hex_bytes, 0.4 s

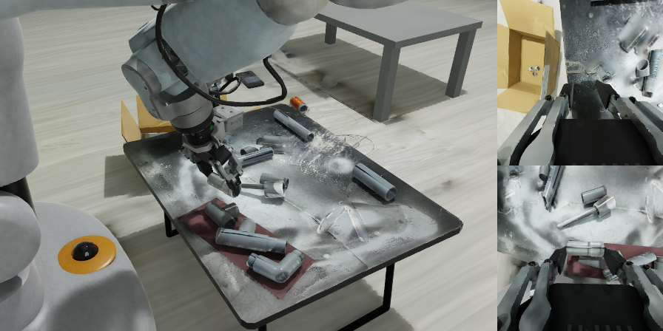R -45 501 714, 22 93 30, 74 4 -67, 61. L -84 494 1033, 14 99 9, 43 2 -90, 40. Camera 823, 0 54 84, 100 0 0

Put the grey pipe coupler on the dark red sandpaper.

5B57EE7E571177E9C28AE7B5AD67DE81086C7978E5
